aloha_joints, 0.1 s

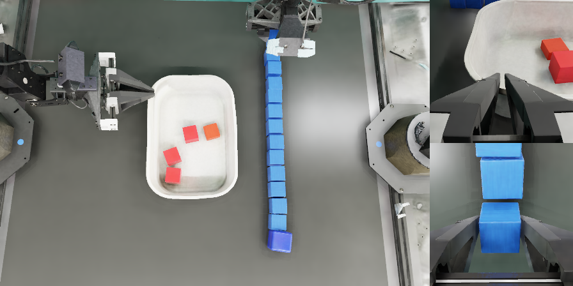R joints -40 17 16 0 56 -129, 253 -162 41, 0 -1 -100, 0 100 -1, 29. L joints 27 15 69 22 -70 -3, 97 118 75, 10 -97 -24, -99 -11 1, 0. Camera -137 -4 677, 21 -3 -98, 1 -100 4
[0.475, 0.255, 1.202, 0.390, -1.229, -0.060, 0.00, -0.693, 0.304, 0.288, -0.003, 0.985, -2.258, 0.52]

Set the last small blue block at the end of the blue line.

[0.472, 0.259, 1.200, 0.399, -1.211, -0.062, 0.00, -0.676, 0.329, 0.321, -0.003, 0.924, -2.239, 0.30]
